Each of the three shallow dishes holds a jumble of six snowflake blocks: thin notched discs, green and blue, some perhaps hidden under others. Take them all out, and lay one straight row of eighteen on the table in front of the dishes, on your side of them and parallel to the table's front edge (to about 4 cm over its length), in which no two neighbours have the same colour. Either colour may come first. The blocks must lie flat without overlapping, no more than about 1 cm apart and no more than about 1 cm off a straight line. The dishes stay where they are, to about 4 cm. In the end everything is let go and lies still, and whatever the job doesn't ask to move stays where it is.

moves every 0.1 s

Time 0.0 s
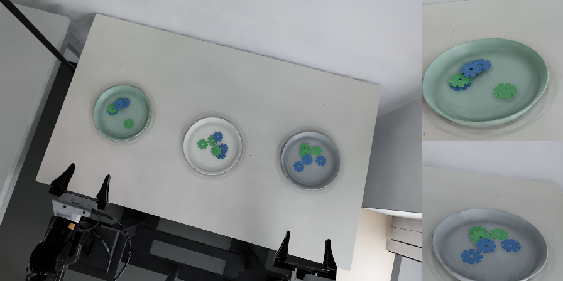C580 R557703225522521595597491480094 L417709266526529592595507471094

R498495502497499501493 L500497500497500501493
R496490504494497502493 L501495501495500501493
R493481509490495502490 L502489503491500502490
R491466513489493502493 L503481505489499502493
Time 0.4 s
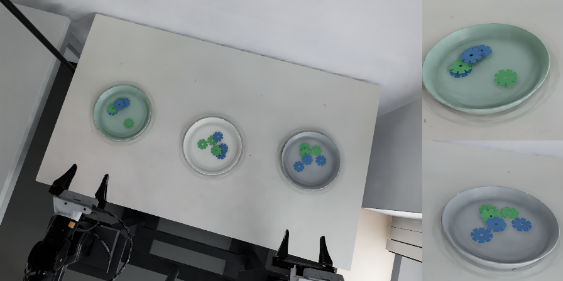C580 R555705226518533593598493484083 L417709266525537590595508471083

R488455522488492502490 L505477508487499502489
R486454528485491503492 L506476511485499503492
R483457539482490503489 L507478517482499503489
R480460546480490503493 L508479521481499504492
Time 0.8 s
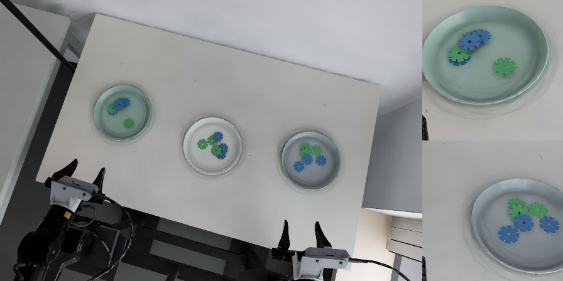C580 R550695235506554584600494496069 L418703269521554581595507470069

R474468555478489502490 L509482527479499504489
R469474561477489502492 L510485531478499504493
R464486563477489500490 L511491537476498504490
R460494563478489499493 L511496540476498504493
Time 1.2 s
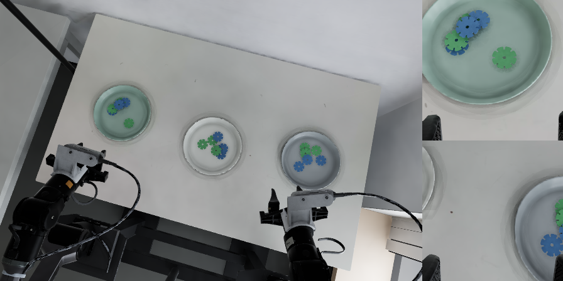C580 R539693255495577563599497511056 L421700280516575564595505470056

R457505559479489499490 L511504542475498504489
R455510554480490498492 L509511543475497505492
R454516546481490497493 L508517542475497505492
R454519540482490497500 L506522540476497505500
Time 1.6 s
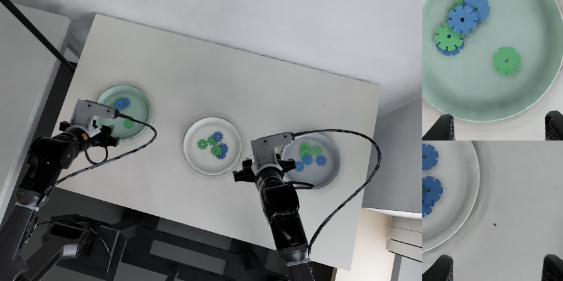C580 R524705274492592538597499523045 L425707297509591540596503471044

R457521531484491497500 L504526535477497504500
R459521525486492497500 L503527530478497504500
R462518517488493496500 L501526523480497504500
R465515512489493496500 L500524518481498503500
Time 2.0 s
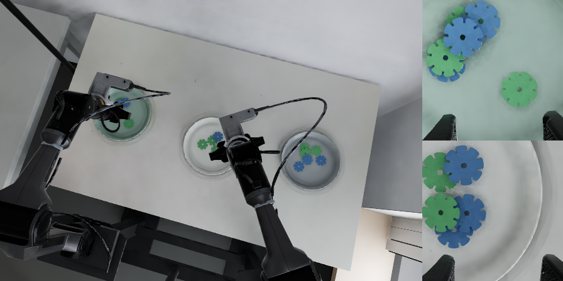C580 R510723284494598518595500532044 L426720310504598517596501473043

R470509507491494497500 L499520511484498503500
R475504504492495497500 L498515507485498502500
R481495501494496498500 L499508501488498502500
R485488499496497499500 L498501498490498501500
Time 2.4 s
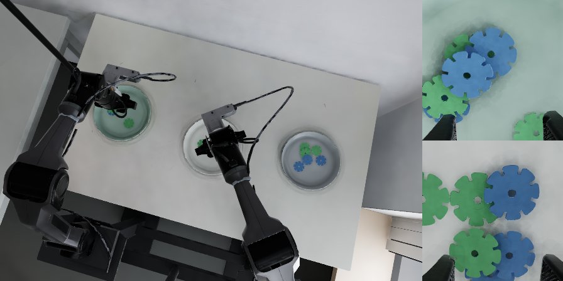C580 R502736286497600505593501537044 L426732316501600504597500474043

R491477497 L499492493493499501500
R496468497 L499484490496499500500
R499463497 L499479489497499500500
R500462498 L499478488
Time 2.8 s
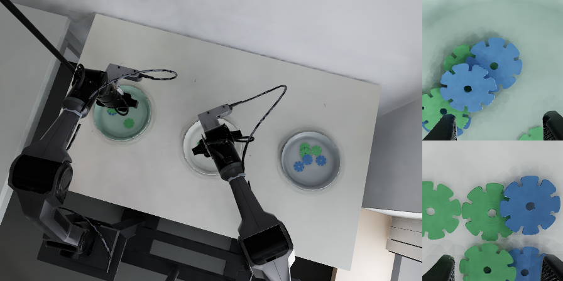C580 R500739286498600504593501538044 L426735317500600501597500475043

R500462497 L499478488
R500462497 L499478488
R500466497 L499481490
R500474497 L499486492
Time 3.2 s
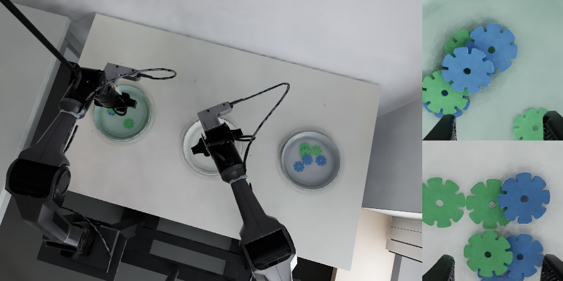C580 R500732286497600505593501538044 L426730316500600501597500475043

R501486497 L499493494
R501495498 L500498496
L500500498
hold
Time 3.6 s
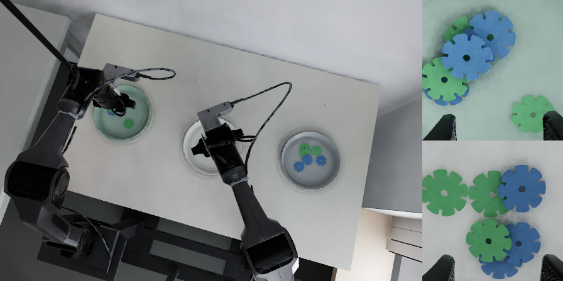C580 R500729286497600505593501538044 L426729315500600499597500475043

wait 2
R501502503500505501500 L499501501501508501500
R501504506500511501500 L498503503502515502500
R502507512500518503500 L496505507503525503500
R502511517499523504500 L495507511503532504500
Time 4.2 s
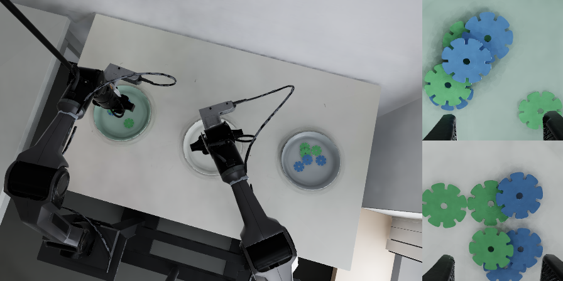C580 R500729287496600507595502530044 L426729315500600500593500464043

R505516521499526504500 L493511514504537505500
R507519523499527504500 L492515518504538505500
R507522519498523503500 L492518518504535505500
R506523514497519502500 L494520516504531505500
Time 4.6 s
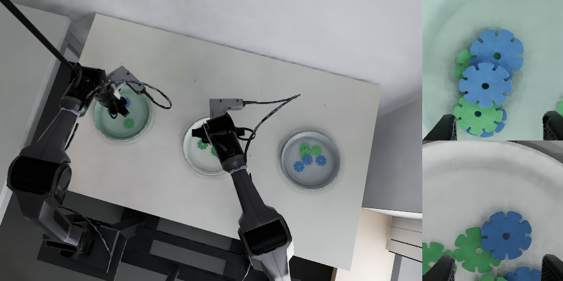C580 R500735294494600507600506500044 L423733319496600503569505428043

R505521508497512501500 L496522512503521503500
R504519504497507500500 L498524508502513502500
R503514503497503500500 L498521503501506501500
R503511503 L499517502501503501500
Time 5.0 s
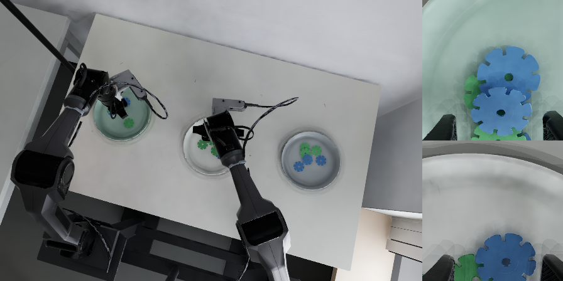C580 R500740295495600504600506493044 L423738321495600505558507419043

R504508503 L499513502
R504507502 L499511502
R504507502 L500511501
R504508502 L500512501
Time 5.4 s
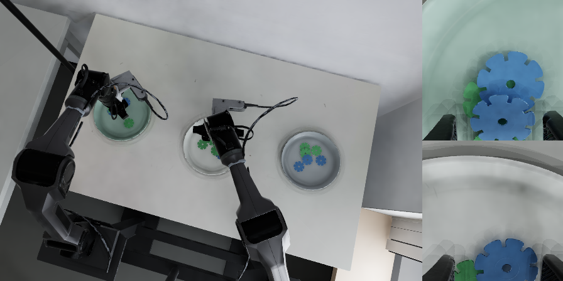C580 R500742295495600503600506493044 L422741321495600505559507419043

R504509501499501499500 L500512500
R505510501 L500511500500502501500
R504508501 L500509500
R504505501 L500507501
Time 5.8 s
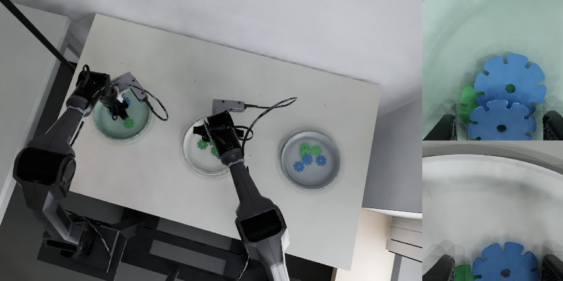C580 R501744295495600502600505493044 L422742320495600505559507419043

R504505502 L501506501
R504505502 L501506501
R504505501 L501505500
R504504501 L501503500
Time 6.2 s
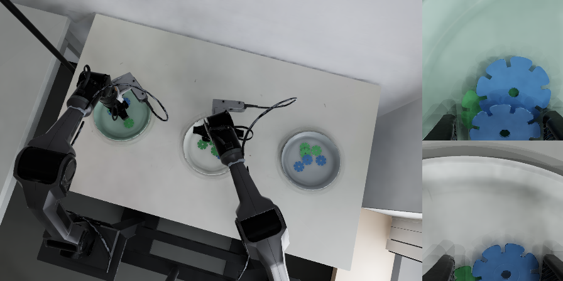C580 R501744295495600502600505493044 L422743321495600505558507419043

R504504501 L500502500
R504503501
R503503501
R503503501
R503503500
R502503500
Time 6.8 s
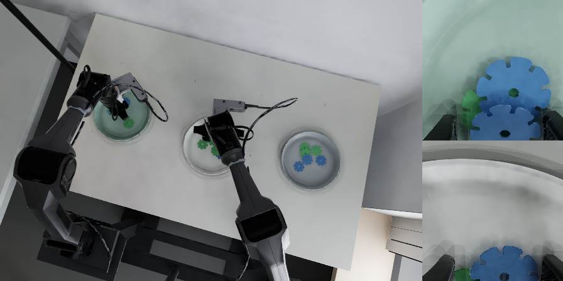C580 R501744295495600503600506492044 L422743321495600505557507418043

R502502500
R502502500
R502502500
R501502500
R501502499
R501502499
R501502499
R501502500
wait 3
R501501500499500500481 L500501500500500500482
R501501500499500500481 L500501500500500500482
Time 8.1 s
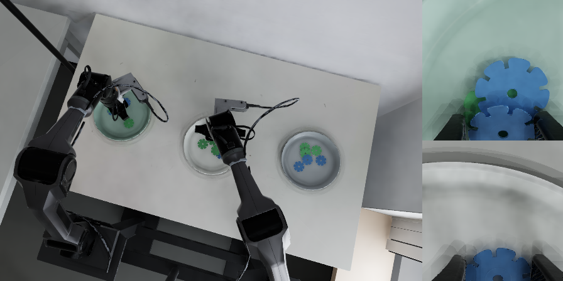C580 R502744296495600503600505491033 L422743321495600506557508418033

R498500499499500500492 L500501500500500500491
R495500498499499500494 L500500500500499500494
R495499499500499500494 L500499501500499500494
R496498499500499501494 L500498501500500499494
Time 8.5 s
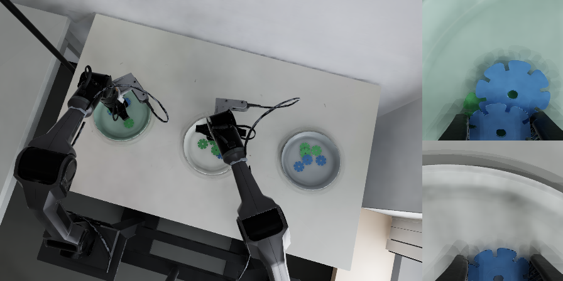C580 R502744296495600503599505491032 L423743321495600506557508418031

R496489499502499501504 L500489501500500499504
R496480499503499501500 L500480501
R496471499505499501500 L499471501498499498500
R496461499507500501500 L499462502497499497500
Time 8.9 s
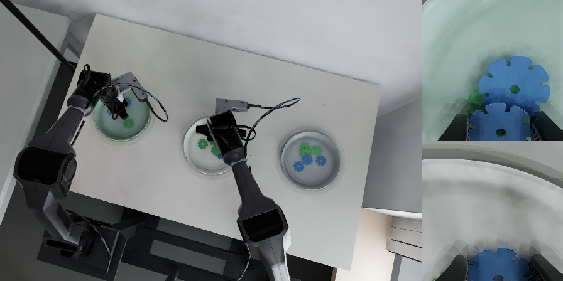C580 R503743295496600503600505492032 L422741321495600505556507418031

R495463501507500501500 L499467501497499497500
R495469502506500502500 L501475499498499497500
R495477501504500502500 L502482498
R495480500503500501500 L502485498
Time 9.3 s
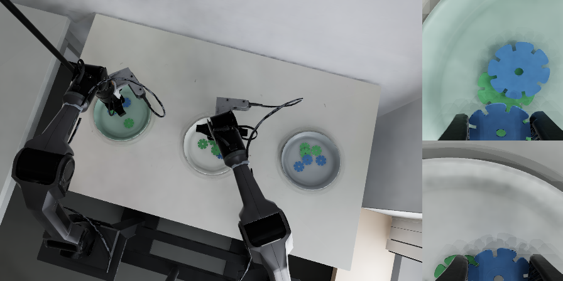C580 R503739296496600506600505492032 L422737322496600503556505417031

R494480500503500501500 L502485499
R494480500503500502500 L502485499
R495482501503500501500 L502487499
R497487502 L501492500
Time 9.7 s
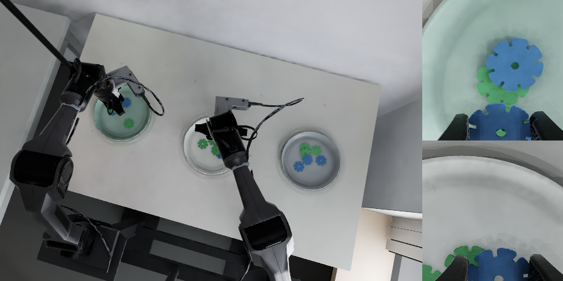C580 R502736296495600508599506492032 L422734322497600503557504418031

R498493501 L500496500
R499497501
hold
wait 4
R500501496500496500500 L499501495500494500500
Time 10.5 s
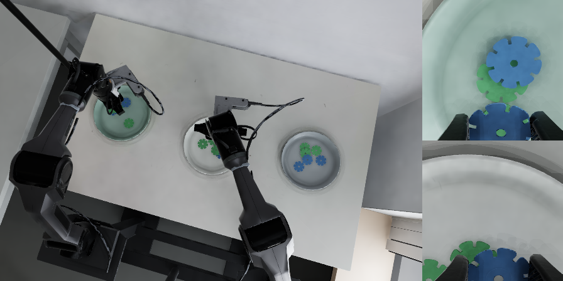C580 R502734295495600508599506492032 L422733322497600502557503418031

R500501490500493499500 L498501490500487499500
R499503481500488498500 L496503481500479498500
R498505475499486498500 L494505475500473498500
R498506467499483498500 L492506469500468498500
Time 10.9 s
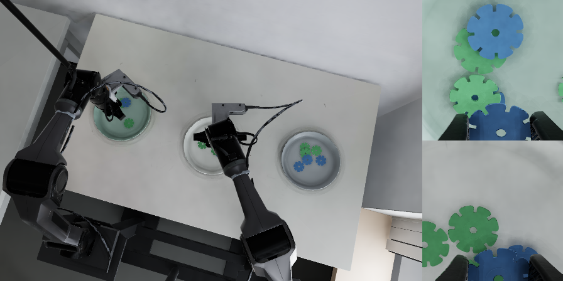C580 R502734289495600507600504503032 L421733314498600501574502432031

R498507461499481497500 L491506463500464498500
R498507456499479497500 L490507458500461498500
R498508453499478497500 L490508455500459498500
R499510451498477497500 L489509454500457498500
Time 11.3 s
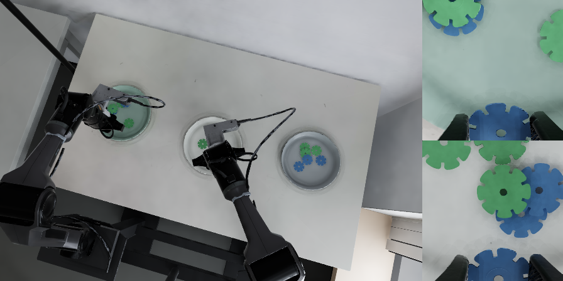C580 R501733274497600505597502526032 L417732299498600500595502469031

R499511451498476497500 L488510454500456498500
R499512453497476497500 L488511454500456498500
R499512454497477497500 L489511455499456498500
R500514459496479497500 L490512460498458498500
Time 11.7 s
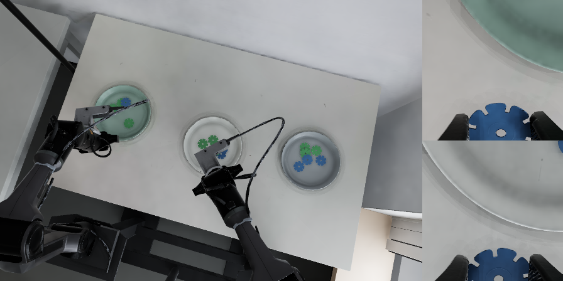C580 R501733260498600504588500547032 L414732285499600501599500511031

R500516464496480497500 L491513464498459498500
R500522471496482497500 L492517471498462499500
R500527476496483498500 L493522475497465499500
R501531483496487498500 L494527482497470499500
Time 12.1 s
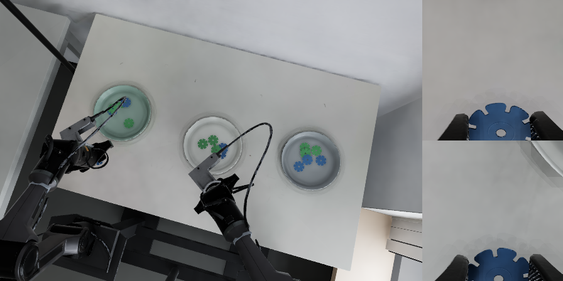C580 R500736250499600502575499567032 L412735274501600502583498556031

R502532488496490498500 L495530487497474500500
R501529491496494499500 L497529492497483500500
R502527492496497498500 L498528494496490500500
R502523492495499498500 L498523495496496501500
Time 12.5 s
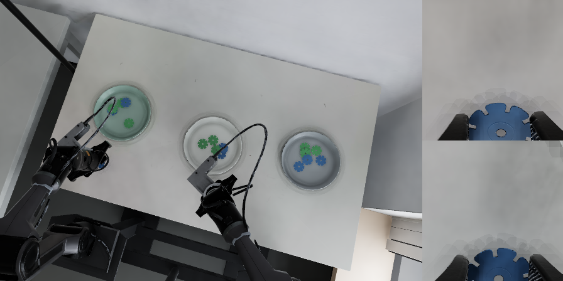C580 R500739249498600503570499572032 L411740273501600503572497570031

R502520492495500498500 L498518495496498501500
R503519492495500498500 L498514494496498501500
R503518492495500498500 L498513493495499501500
R503518492495500498500 L498513493495499501500
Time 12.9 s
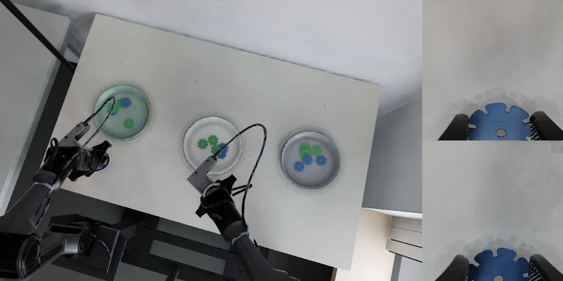C580 R500740249499600503570499572032 L411741273501600503571497571031

R503518492495500498500 L498513493495499501500
R503514493496501499500 L499510494496499501500
R501508496 L499506496
R500503498 L499503498
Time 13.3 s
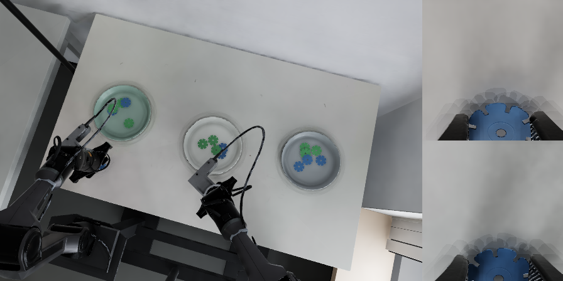C580 R501744248500600500570500572032 L411743272501600500569500572031

L499502499
hold
hold
hold
hold
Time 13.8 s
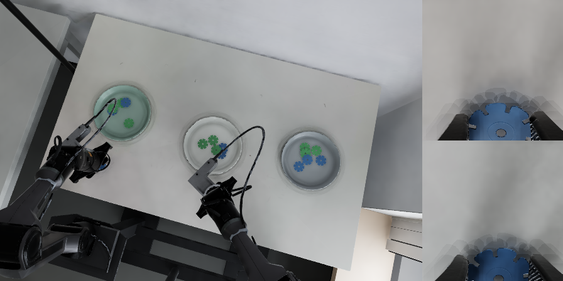C580 R500744248500600499570501571032 L411744272500600499569500572031

R501500500499500500514 L500500500500501500514
R501500500500500500512 L500500500500501500512
R500499500500499500506 L500499500500501500507
L500498500
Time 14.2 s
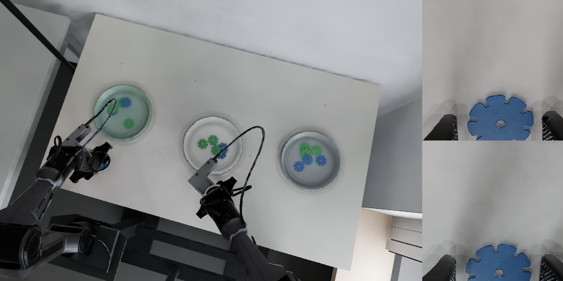C580 R500744247500600499570501572043 L411744272500600499569500572042

R500491500 L500492500
R500484500500499499500 L500485500
R500474505501492500500 L503475504500504500500
R499466511502486500500 L505467508500507500500
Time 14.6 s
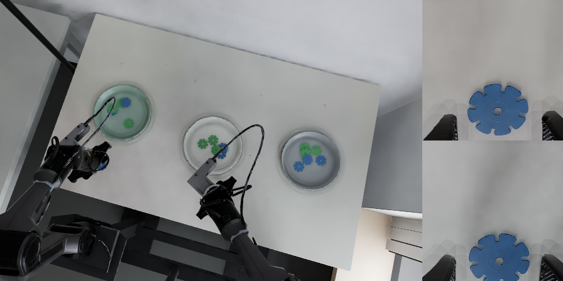C580 R500741247500600498566501575043 L411739272500600500571500571042

R499469523502479500500 L510470517500511500500
R501476531502475500500 L515477523500514500500
R502483544503472500500 L523485533500516500500
R501490552502469499500 L528490541500516501500
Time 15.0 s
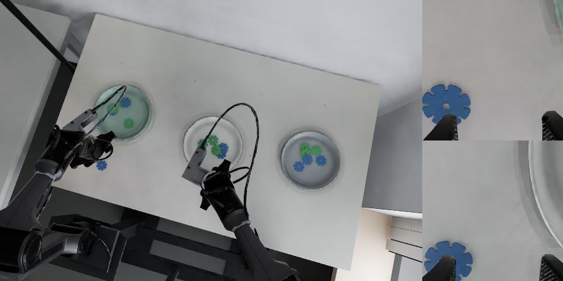C580 R500734259500600501542499591043 L417733281501600500580499559042

R501492557502468499500 L532492547500517501500
R501492558502468499500 L533492549500517500500
R501491551503470500500 L529491543500516500500
R501490543503472500500 L525490537500515500500
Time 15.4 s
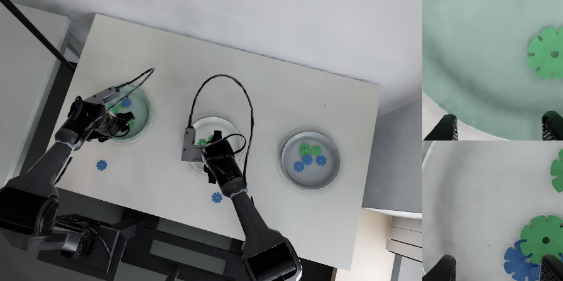C580 R500735277500600502507498600043 L427734297500600499590500544042

R501489531502476500500 L519490526500513500500
R501488523502480500500 L514489519501511500500
R501488513502488501500 L508489510501507500500
R500487507502495501500 L504488505502504499500
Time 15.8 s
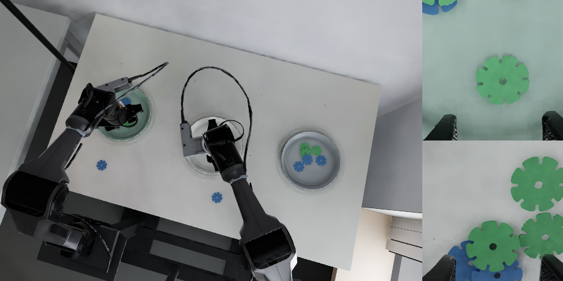C580 R500736284500600502486498599043 L431734303500600498594501535042

R500487504 L502488502
R500487503 L502488502
R500487503 L501488502
R500487503 L501488502
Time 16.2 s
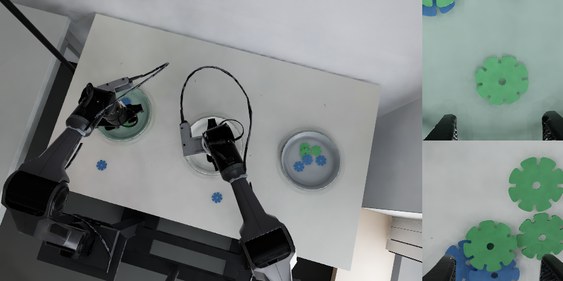C580 R500735284500600502485498599043 L431734303500600498594501533042

R500488502 L501489502
R501490501 L501491501
R500492501 L501494501
R500495501 L501497500
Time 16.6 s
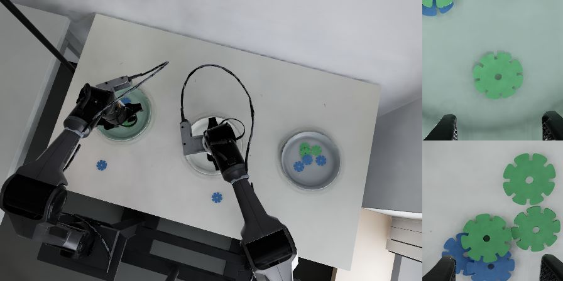C580 R500733284499600503486497599043 L431732304500600499594500533042

R500498501
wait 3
R500503500 L499509504
R500505499 L499518508
R501511499499500499500 L499527509
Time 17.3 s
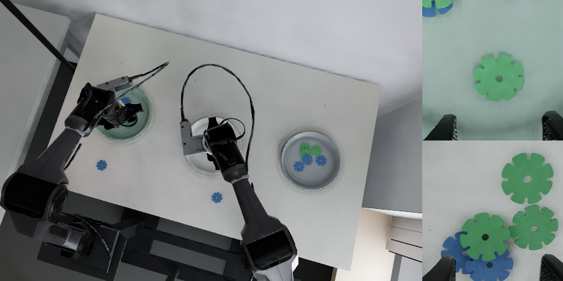C580 R500733284499600503486496599043 L431734304500600498595501532042

R502517498498500499500 L499533509
R502521498497500499500 L499527506
R503526498497500499500 L498521502
R502526498 L498516501
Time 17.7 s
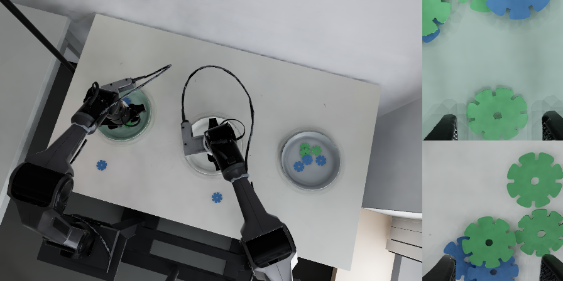C580 R500736284500600502486498599043 L431741305500600499595501532042

R502523498 L499515500499499500500
R501520499 L498514500
R501519499 L498513499498499500500
R501519499 L499510499
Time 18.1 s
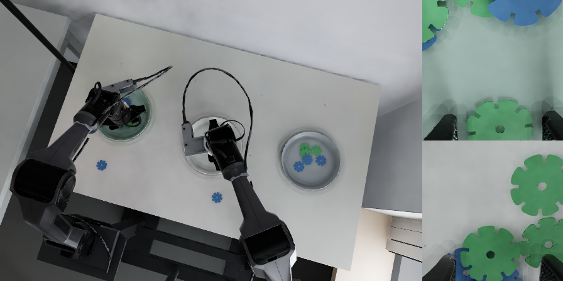C580 R501740284500600502486498599043 L431743305499600497595502532042

R501518498 L499507499
R501517497 L499506500
R501516497498500499500 L499506500
R501514497 L499506500
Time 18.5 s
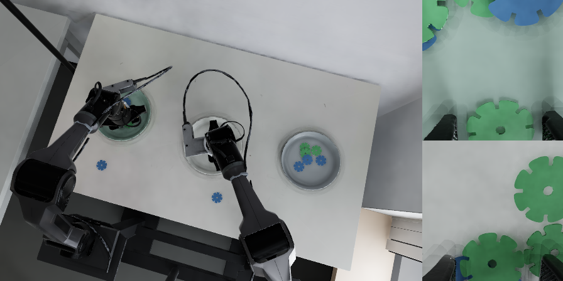C580 R501742284500600501486499599043 L431743305499600497595502532042

R501512497 L499506500
R501510498 L499506500500499500482
R501510498 L499506499500499500482
R501509498 L498504498499500501491
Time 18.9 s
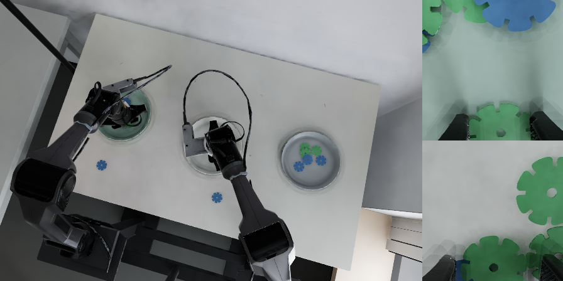C580 R501743284500600501486499599043 L431744306500600499595500532031

R501508498 L497503497499500501494
R501505498 L498501498500500501494
R500503499 L498499499500500501494
R500502499 L498490499500500501504
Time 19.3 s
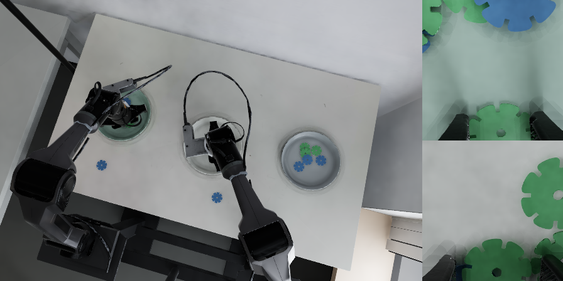C580 R501744284500600500486500599043 L431744306500600499595500532031

R500502499 L498480498
R500502499 L498470499
R500502499 L499461501
L499467502
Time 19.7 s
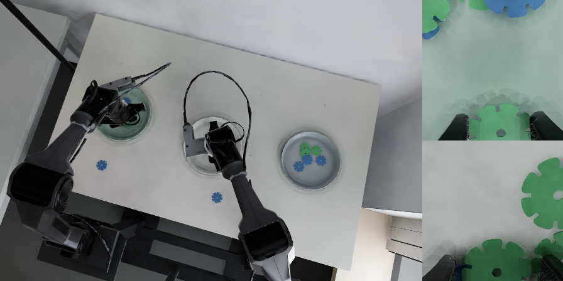C580 R501744284500600500486500599043 L431739305500600498595501532031

L499478502
L498486501
L499489501
L499489502
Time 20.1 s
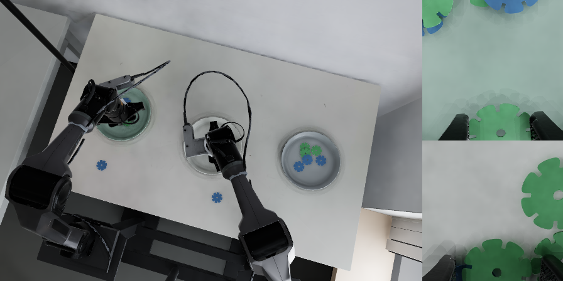C580 R501744284500600501486499599043 L431736306500600498595500532031

L499489502
L499491502
L499494501
L500497500
